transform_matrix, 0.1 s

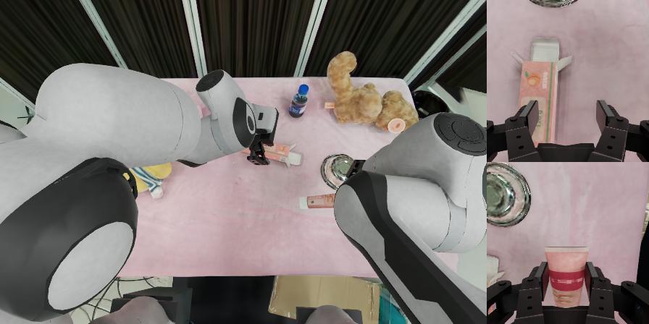R 319 -255 216, 0 4 -100, -100 -2 0, 35. L 489 -72 87, -9 -46 -88, -98 18 0, 56. Camera 154 -4 825, 37 1 -93, 4 -100 1
right matrix: 0.018 -1.000 -0.003 0.319 -0.999 -0.018 0.044 -0.255 -0.044 0.002 -0.999 0.216; gripper: 0.035
left matrix: -0.161 -0.983 -0.088 0.489 -0.870 0.183 -0.458 -0.072 0.466 0.002 -0.885 0.087; gripper: 0.056

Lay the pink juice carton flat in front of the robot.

right matrix: 0.019 -1.000 -0.003 0.319 -0.999 -0.019 0.044 -0.255 -0.045 0.002 -0.999 0.216; gripper: 0.000
left matrix: -0.184 -0.978 -0.097 0.513 -0.877 0.208 -0.433 -0.083 0.444 0.005 -0.896 0.081
